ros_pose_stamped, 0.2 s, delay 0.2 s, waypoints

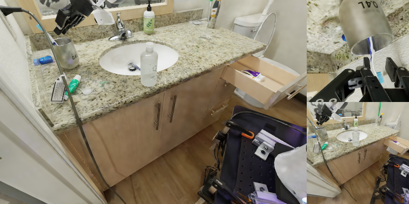R 885 -27 149, 59 48 -66, -39 88 29, 32. Camera 303 325 366, 32 -63 -71, -88 -48 3
pose: {position: {x: 0.8847, y: -0.0269, z: 0.1495}, orientation: {x: -0.131, y: 0.901, z: 0.212, w: 0.356}}
gripper: {position: 0.0319}

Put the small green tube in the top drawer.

pose: {position: {x: 0.8129, y: -0.0206, z: 0.1495}, orientation: {x: 0.038, y: 0.978, z: 0.169, w: 0.117}}
gripper: {position: 0.0410}
